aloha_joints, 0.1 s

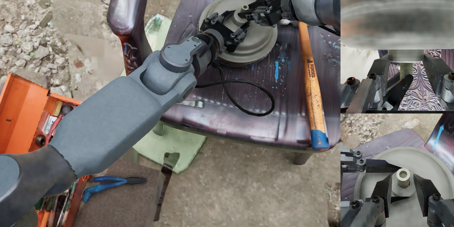R joints 14 66 -78 38 82 -20 -38, 732 -104 75, 35 59 -72, 71 -67 -20, 29. L joints 4 -76 56 -53 111 -10 4, 727 -96 50, 66 -54 -51, 63 78 -1, 40. Camera 301 18 859, 24 6 -97, 0 -100 -6
[0.075, -1.321, 0.975, -0.928, 1.942, -0.168, 0.073, 0.40, 0.249, 1.148, -1.359, 0.657, 1.438, -0.356, -0.672, 0.29]

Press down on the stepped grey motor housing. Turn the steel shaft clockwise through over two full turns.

[0.075, -1.321, 0.975, -0.928, 1.942, -0.168, 0.073, 0.20, 0.247, 1.150, -1.360, 0.654, 1.438, -0.353, -0.673, 0.00]
